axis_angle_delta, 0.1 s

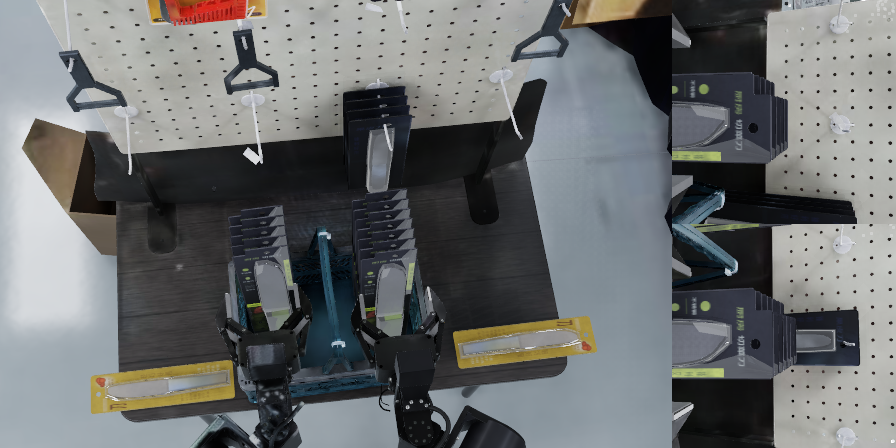R 452 -58 271, 99 1 -15, 1 -100 0, 89. L 475 127 273, 99 4 -15, 5 -100 1, 89. Camera 137 57 1412, 35 -4 -94, -10 -99 0

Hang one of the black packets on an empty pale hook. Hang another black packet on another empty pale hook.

right position: 0.2 0.4 0.1; rotation: -0.60 -0.23 0.76 0.9; gripper: 9.0
left position: 0.2 -0.5 0.1; rotation: 0.45 -0.75 -0.48 1.2; gripper: 9.0
